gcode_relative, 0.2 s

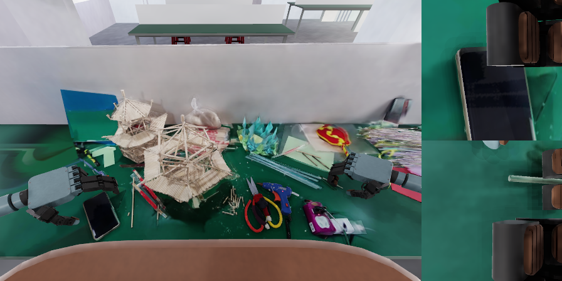R 398 -507 19, -13 -6 -99, -90 -40 14, 35, tips -73 -75 107, -77 -119 114, -55 -131 113, -14 -82 62, 5 -92 54. L 312 390 64, -3 1 -100, 81 -58 -3, 119, tips -79 56 118, -106 188 105, -82 202 100, -12 82 61, 8 91 52. Base. Camera 57 -2 600, 72 -1 -70, -1 -100 0

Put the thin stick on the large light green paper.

T1 G91 G1 X0.6 Y0.5 Z-3.0 A0.0 B-0.1 C0.0 S34.5
T2 G91 G1 X0.0 Y0.0 Z0.0 A0.0 B0.0 C0.0 S120.5
